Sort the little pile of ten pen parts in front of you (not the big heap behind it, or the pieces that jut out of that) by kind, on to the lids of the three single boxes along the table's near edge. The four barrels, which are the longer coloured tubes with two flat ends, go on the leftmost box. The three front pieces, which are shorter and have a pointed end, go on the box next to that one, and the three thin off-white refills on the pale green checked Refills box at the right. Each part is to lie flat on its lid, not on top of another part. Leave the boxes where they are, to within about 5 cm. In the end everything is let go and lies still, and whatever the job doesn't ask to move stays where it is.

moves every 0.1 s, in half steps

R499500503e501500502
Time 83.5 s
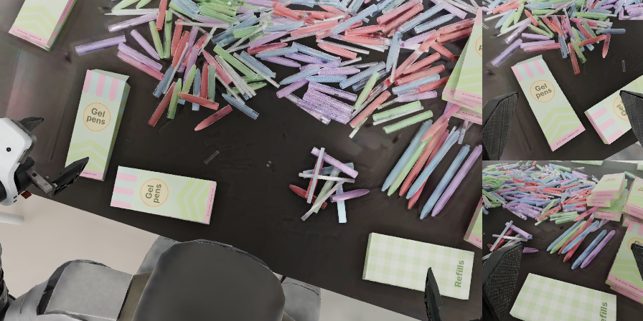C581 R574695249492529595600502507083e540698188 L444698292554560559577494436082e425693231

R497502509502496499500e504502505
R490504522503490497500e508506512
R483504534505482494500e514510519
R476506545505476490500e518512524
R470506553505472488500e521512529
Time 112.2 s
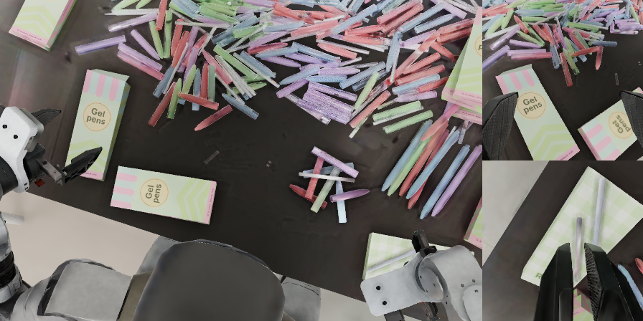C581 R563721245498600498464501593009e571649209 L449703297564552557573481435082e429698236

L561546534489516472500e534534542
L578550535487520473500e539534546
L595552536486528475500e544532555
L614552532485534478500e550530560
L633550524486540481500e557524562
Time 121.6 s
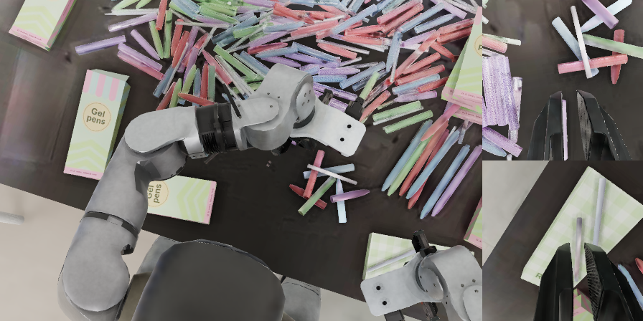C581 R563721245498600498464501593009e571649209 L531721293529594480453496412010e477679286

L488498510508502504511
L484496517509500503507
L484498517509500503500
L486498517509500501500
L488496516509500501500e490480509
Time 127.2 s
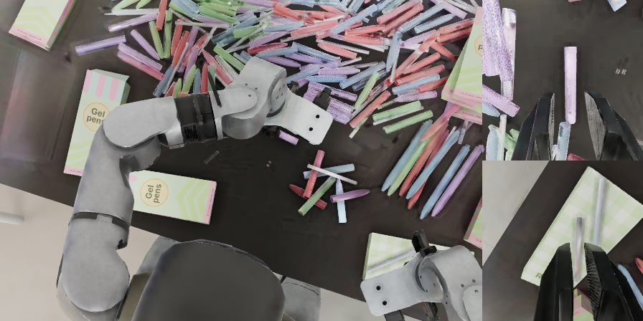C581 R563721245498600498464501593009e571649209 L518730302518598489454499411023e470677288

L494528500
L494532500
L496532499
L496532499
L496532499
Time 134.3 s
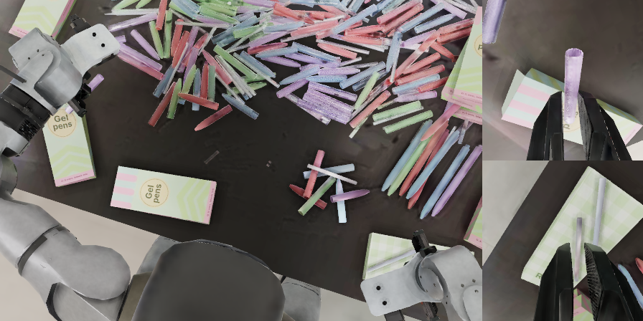C581 R564721245498600498464501593009e571649209 L443723315505600502567499425010e430667276

L471500501495482506490
L473502502495482506490
L485502500497488503490
L488502502499490503490
L486502502499490503490
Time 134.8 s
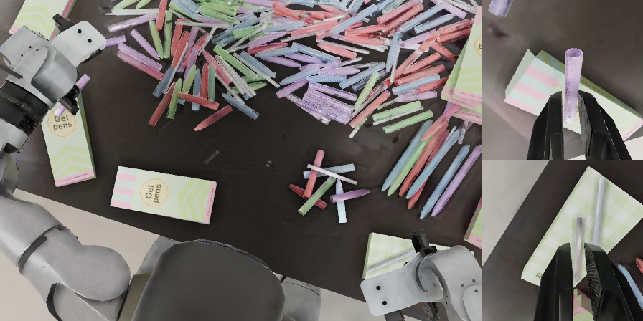C581 R564721245498600498464501593009e571649209 L438723315501600500574499433010e430667276

L484502501497488503490
L484504501497488503490
L485502500497490503490
L488502502497492503490
L490502501499492503490
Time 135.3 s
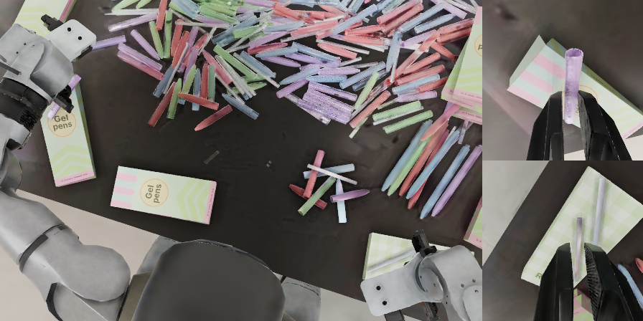C581 R564721245498600498464501593009e571649209 L435724314499600497580499439010e431667277

L494502502
L494500502498496501490
L494500502498496501490
L492502502499494503490
L492502500
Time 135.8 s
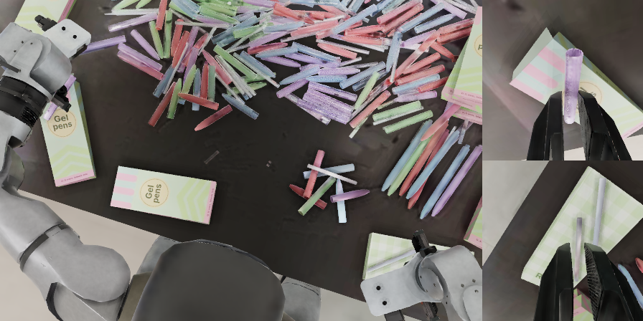C581 R564721245498600498464501593009e571649209 L433725314498600495582499443010e431667278

L492502500498494501490
L492502500498494501490
L490502501499494503490
L492502502499496503490
L492500502499494503490
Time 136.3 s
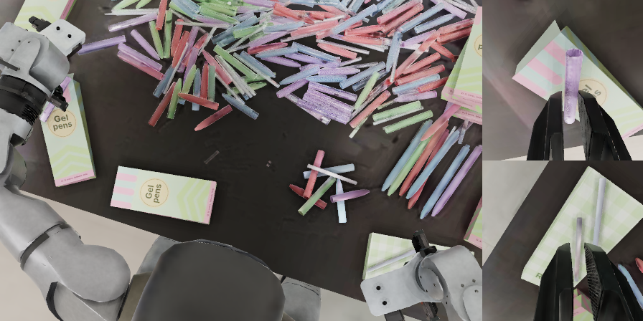C581 R564721245498600498464501593009e571649209 L431725314497600494585499447010e432668278

L492500502498494501490
L492502500498494501490
L494502502
Le503490503
Le503488503
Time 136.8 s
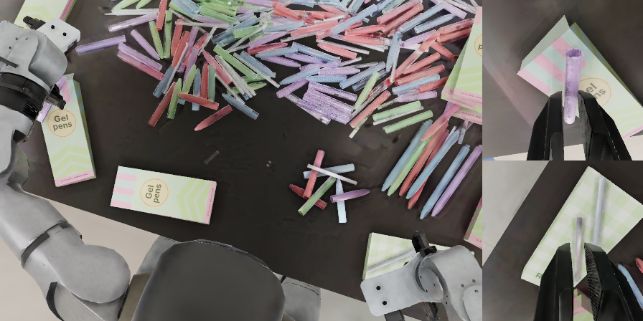C581 R564721245498600498464501593009e571649209 L430725314497600493587499450010e433668279

hold
L497502497
hold
hold
hold
hold
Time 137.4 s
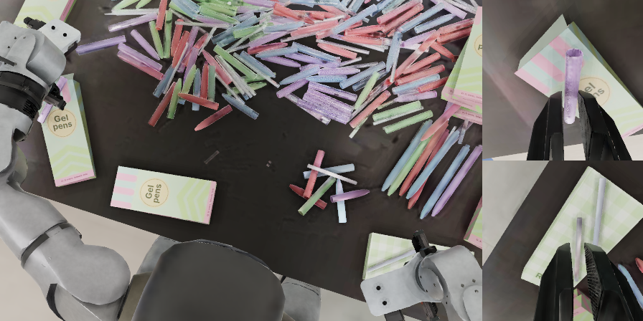C581 R564721245498600498464501593009e571649209 L430726314497600492587499450010e433667279

hold
hold
hold
L499508503
L497514503500498500490
L498520501
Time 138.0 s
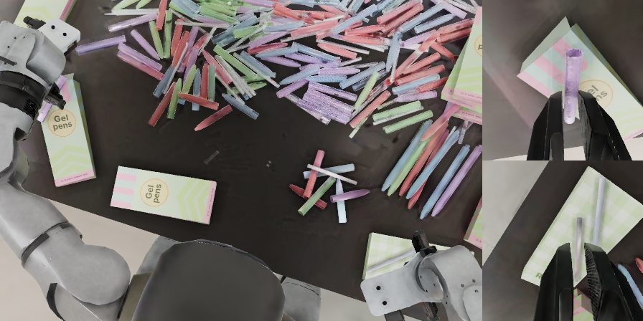C581 R564721245498600498464501593009e571649209 L430727314497600492587499450010e433667279

L500522500
L503522501
L503520501
L502516499
L504514499500502500514
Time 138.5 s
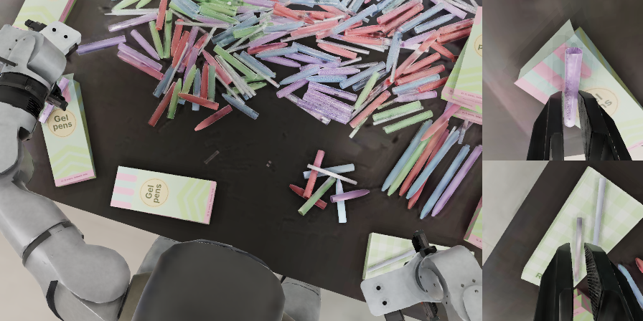C581 R564721245498600498464501593009e571649209 L429730314497600493587499451011e434669280

L502510499498500501506
L503506497
hold
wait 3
L497500499
L497498499
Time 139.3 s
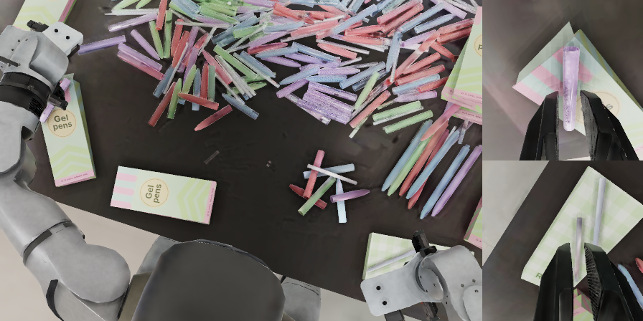C581 R564721245498600498464501593009e571649209 L430731314497600493587499451016e434669280

L499486498
L497474499
L498466501
L499468498
L499480498
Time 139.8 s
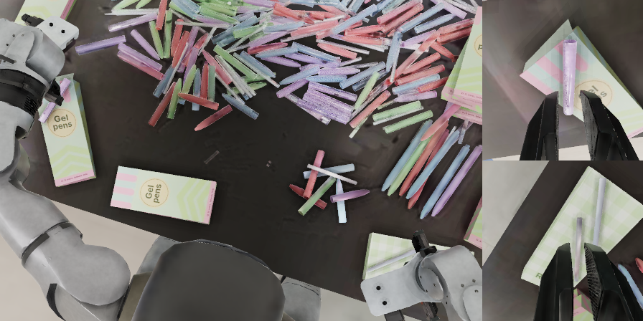C581 R564721245498600498464501593009e571649209 L430725315497600493587499451016e433667279

L499492496
hold
hold
hold
hold
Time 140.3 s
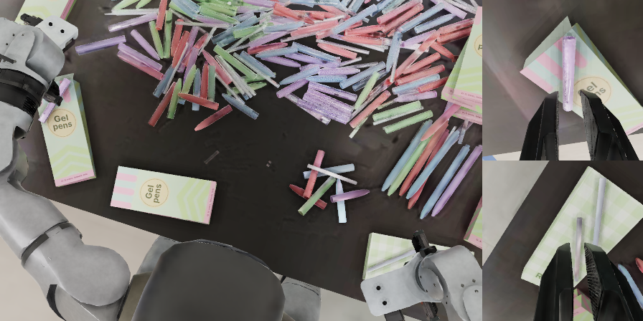C581 R564721245498600498464501593009e571649209 L430724314497600492587499451016e433666279

L492500494504516499511
L486500488505530496511
L485500484506542494518
L496500487506548492512
L494502487506548492518
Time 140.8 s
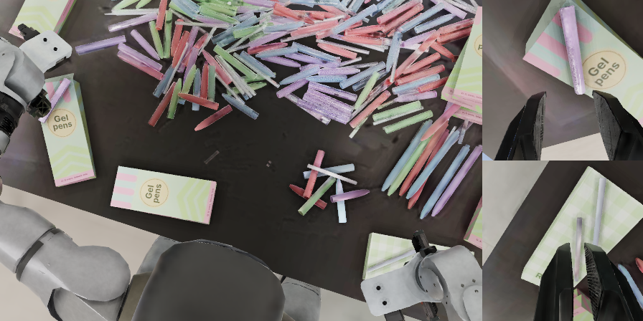C581 R564721245498600498464501593009e571649209 L425724310496600495574500433039e427663273

L494502487506546492512
L492504488507546489518
L494504487507546489513
L495508489505546490518
L494512487503546491512
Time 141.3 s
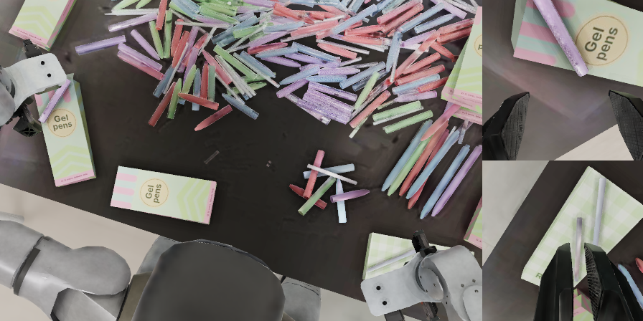C581 R564721245498600498464501593009e571649209 L422726307500600499548499412067e423659266

L490516486503546491518
L484516488503544491513
L492522494505528494507
L498528501503514497500
L502526499
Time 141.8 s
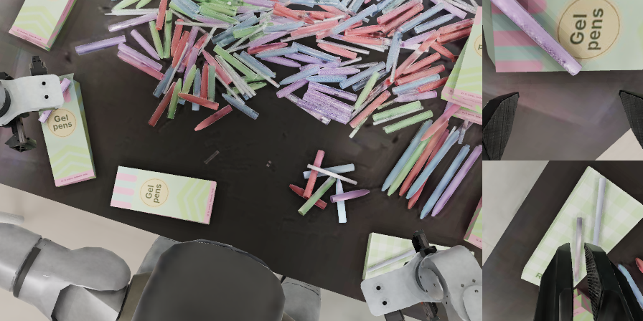C581 R564721245498600498464501593009e571649209 L421730305505600500526499404081e422660265

L500528500
L496528499
L500526500
L500514500
L507504502
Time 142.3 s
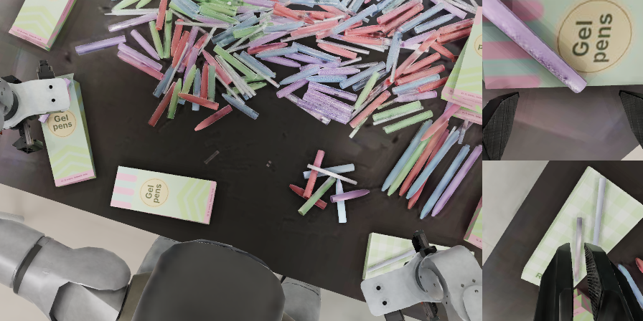C581 R564721245498600498464501593009e571649209 L421734305506600500526499403081e423662266

L509502503498502501500
L514502506500506500500
L516502510500510500500
L516500512500514500500
L524500516499520498500
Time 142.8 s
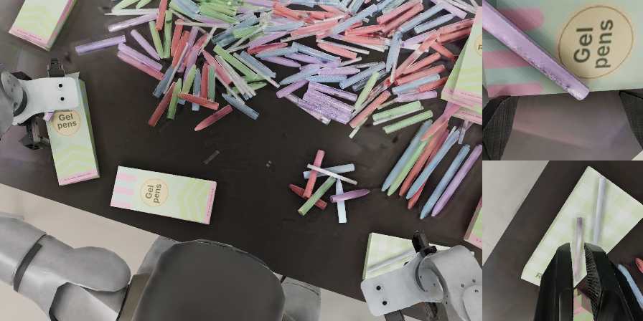C581 R564721245498600498464501593009e571649209 L424735307505600500519499402081e423663268

L524500516499522498500
L528498516502524499500
L531498518502526499500
L523498512501518497500
L526500511499518498500
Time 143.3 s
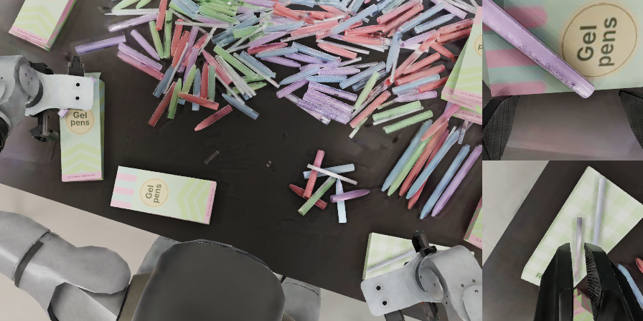C581 R564721245498600498464501593009e571649209 L429735309505600499503499400081e425665270

L524498511499518498500
L531500511501524497500
L530500510501524497500
L528500508502520499500
L528500508499518498500
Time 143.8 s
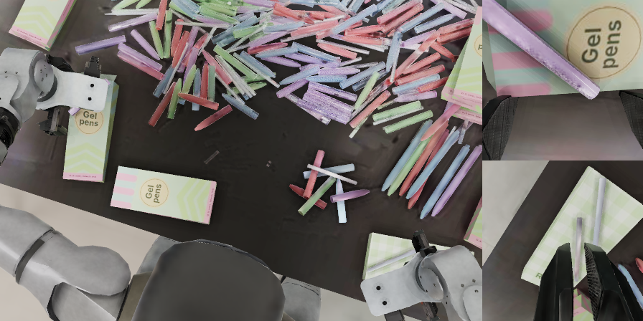C581 R564721245498600498464501593009e571649209 L434735312504600499487499401081e426666272

L522500504499514498500
L518500503499512498500
L503494503
L493490504
L489460504499500498484
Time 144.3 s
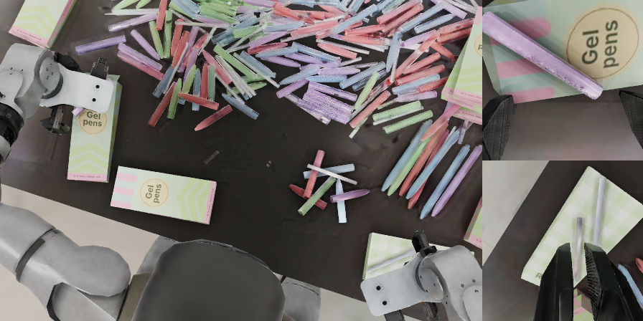C581 R564721245498600498464501593009e571649209 L435734312504600498481498402079e426666272

L489432505501498497484
L503408503501498497475
L521404500501500496483
L524426497499500496474
L522452495499500496482
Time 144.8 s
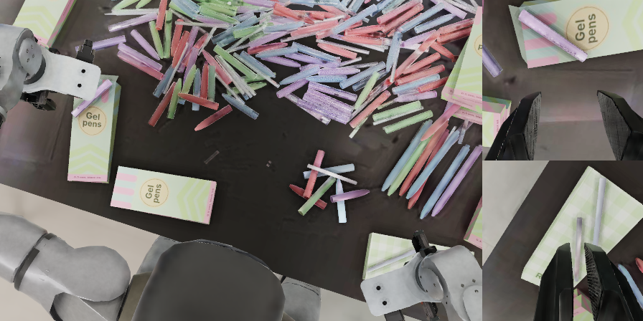C581 R564721245498600498464501593009e571649209 L435717312503600498481499402040e425659269

L516478497499500496490
L511488501
L508494504
L508494504
L508494504
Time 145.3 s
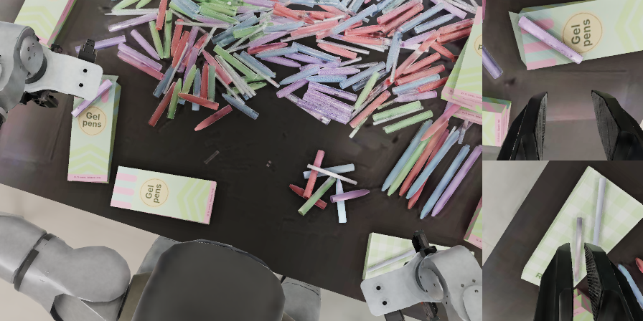C581 R564721245498600498464501593009e571649209 L436715312503600497480498402035e425658269

L508496504
L508496504
L508496504
L508496504
L508496504
L508496504
L505496503
L503498501
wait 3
L504502501e501502502
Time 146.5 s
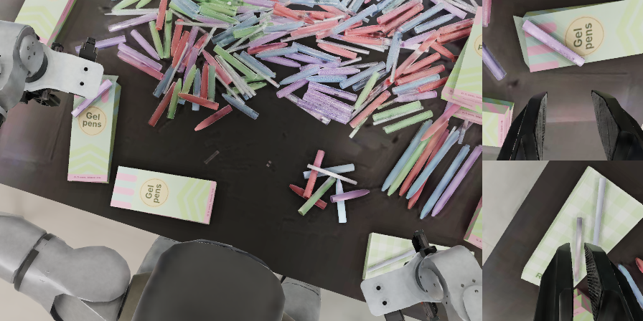C581 R564721245498600498464501593009e571649209 L437715312505600498481499402035e425659269

L520508504499506498500e505506509
L544518505499516496500e510512518
L567528508499528496500e517518528
L588534506501538497500e526520536
L608536504504546499500e536522543
